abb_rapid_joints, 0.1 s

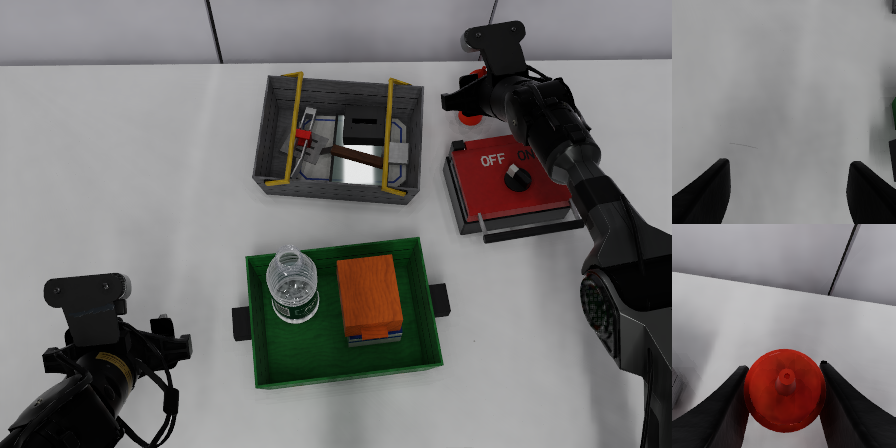R joints 13 141 -116 -5 28 4, 623 -179 89, 69 13 -72, 19 -98 1, 35. L joints -29 63 -27 40 31 -65, 254 247 149, 61 5 -79, 10 -100 1, 59. Camera 17 24 924, 43 0 -90, 0 -100 0
T_ROB_R: MoveAbsJ [12.7,141.0,-115.7,-4.8,28.3,3.5], vmax, fine, tool0;
T_ROB_R: g_MoveTo 35.1;
T_ROB_L: MoveAbsJ [-29.4,63.4,-27.0,40.3,31.5,-65.2], vmax, fine, tool0;
T_ROB_L: g_MoveTo 59.2;

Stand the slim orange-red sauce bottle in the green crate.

T_ROB_R: MoveAbsJ [12.8,137.2,-120.8,-3.5,36.3,2.1], vmax, fine, tool0;
T_ROB_R: g_MoveTo 26.6;
T_ROB_L: g_MoveTo 59.9;
